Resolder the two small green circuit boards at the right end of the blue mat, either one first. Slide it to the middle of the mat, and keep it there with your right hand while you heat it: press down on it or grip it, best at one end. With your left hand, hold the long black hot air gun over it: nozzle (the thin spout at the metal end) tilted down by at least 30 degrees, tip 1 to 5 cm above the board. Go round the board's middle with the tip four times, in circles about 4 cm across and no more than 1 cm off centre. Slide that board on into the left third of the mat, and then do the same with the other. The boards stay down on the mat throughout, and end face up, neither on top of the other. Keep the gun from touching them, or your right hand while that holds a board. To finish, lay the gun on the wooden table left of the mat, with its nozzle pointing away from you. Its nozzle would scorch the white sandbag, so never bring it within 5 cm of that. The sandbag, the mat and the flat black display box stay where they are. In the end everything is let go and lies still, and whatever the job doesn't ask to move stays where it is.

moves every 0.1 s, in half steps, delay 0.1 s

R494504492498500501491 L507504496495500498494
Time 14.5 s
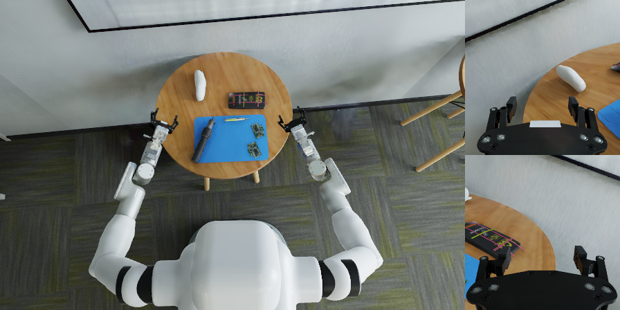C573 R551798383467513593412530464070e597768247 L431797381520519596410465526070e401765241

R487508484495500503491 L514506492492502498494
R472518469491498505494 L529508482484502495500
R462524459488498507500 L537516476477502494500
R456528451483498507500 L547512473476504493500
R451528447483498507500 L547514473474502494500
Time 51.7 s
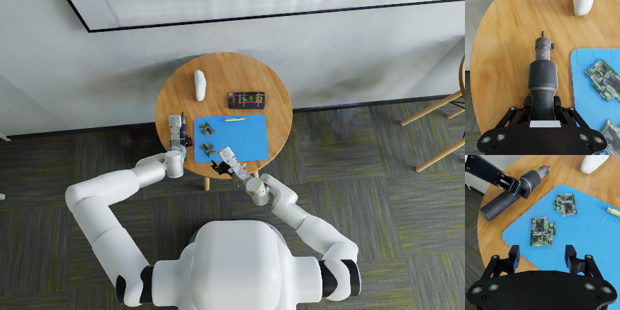C573 R482813340446556563424499435051e583774251 L443826366496577564400500494029e397725284

R504496495
hold
hold
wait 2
L500500500500500500520
L500500500500500500520
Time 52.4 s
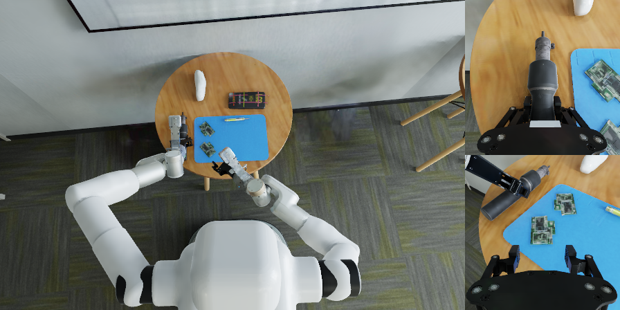C573 R483812340446556563424499435051e583774250 L443826366496577564400500494030e397726284

L500500500500500500517
L500500500500500500505
hold
hold
hold
L500486496500500500513
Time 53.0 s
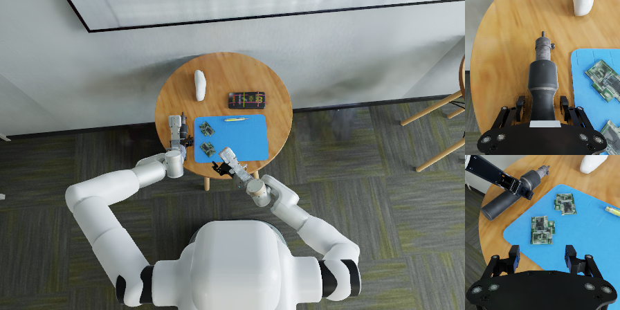C573 R483812340446556563424499435051e583774250 L443826366496577564400500494048e397725283

L501472493500500500513
L501454488500500500508
L502444483
L506436472
L505434463
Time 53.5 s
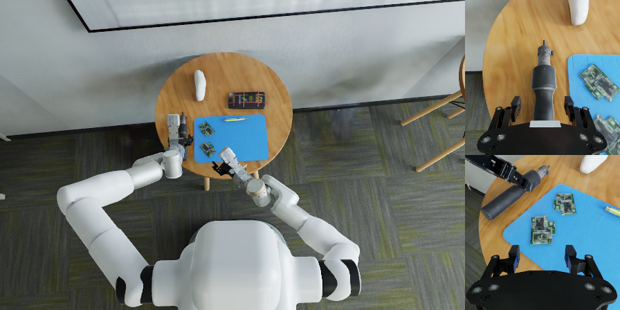C573 R483812340446556563424499435051e583774250 L443817363496576564400499494059e393721281

L507444462
L506452465
L505474479e483498482
L502490492e493504490
hold
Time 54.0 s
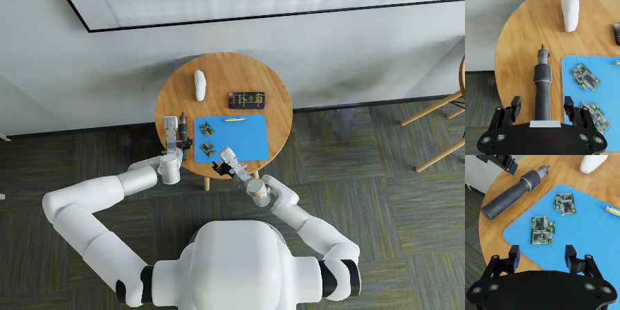C573 R483812340446556563424499435051e583774250 L444806357496576565400500494059e387716276

hold
hold
hold
hold
hold
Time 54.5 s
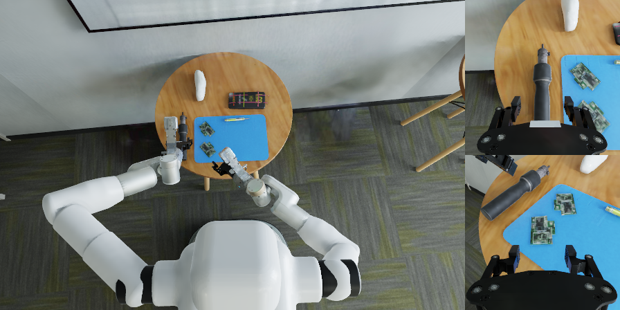C573 R483812340446556563424499435051e583774250 L444806356496576564400500494059e387716276

hold
hold
hold
hold
hold
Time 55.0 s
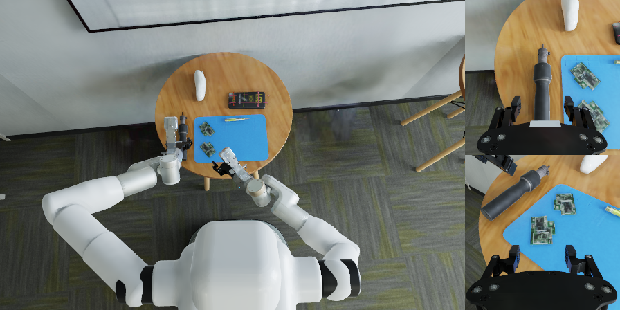C573 R483812340446556563424499435051e583774250 L444806356496576564400500494059e387716276

hold
hold
hold
hold
hold
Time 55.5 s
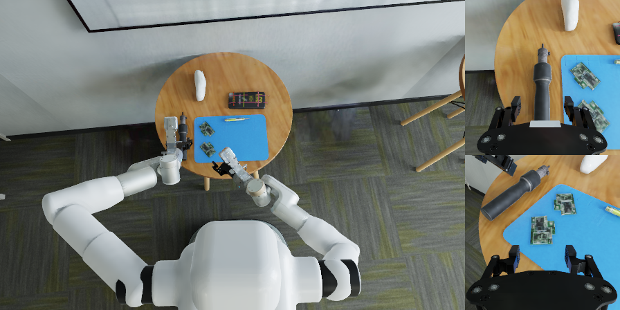C573 R483812340446556563424499435051e583774250 L444806356496576564400500494059e387716276

done
